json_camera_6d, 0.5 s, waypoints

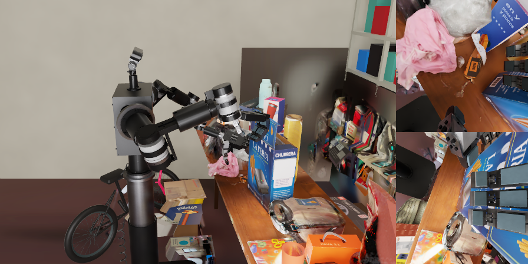R 255 25 1786, -16 94 29, -97 -21 15, 13, tips -112 -71 126, -90 -88 120, -67 -106 121, -42 -122 118. L 222 176 2094, -14 84 53, 95 -4 31, 114, tips -112 44 143, -158 171 133, -133 193 129, -108 213 120. Base. Camera 1027, 0 -94 -34
{"right": {"position": [0.255, 0.025, 1.786], "rotation": [-0.201, 0.252, -0.947, -0.966, -0.211, 0.149], "gripper": 0.013, "thumb": [-0.112, -0.071, 0.126], "index": [-0.090, -0.088, 0.120], "middle": [-0.067, -0.106, 0.121], "ring": [-0.042, -0.122, 0.118]}, "left": {"position": [0.222, 0.176, 2.094], "rotation": [-0.284, -0.544, 0.790, 0.949, -0.039, 0.314], "gripper": 0.114, "thumb": [-0.112, 0.044, 0.143], "index": [-0.158, 0.171, 0.133], "middle": [-0.133, 0.193, 0.129], "ring": [-0.108, 0.213, 0.120]}, "base": [0.000, 0.000, 0.000]}

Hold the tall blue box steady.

{"right": {"position": [0.322, -0.005, 1.788], "rotation": [-0.190, 0.182, -0.965, -0.926, -0.360, 0.114], "gripper": 0.012, "thumb": [-0.112, -0.071, 0.126], "index": [-0.090, -0.088, 0.120], "middle": [-0.067, -0.106, 0.120], "ring": [-0.042, -0.122, 0.118]}, "left": {"position": [0.222, 0.176, 2.094], "rotation": [-0.284, -0.544, 0.789, 0.949, -0.040, 0.314], "gripper": 0.114, "thumb": [-0.112, 0.044, 0.143], "index": [-0.158, 0.172, 0.132], "middle": [-0.133, 0.193, 0.128], "ring": [-0.108, 0.213, 0.120]}, "base": [0.000, 0.000, 0.001]}
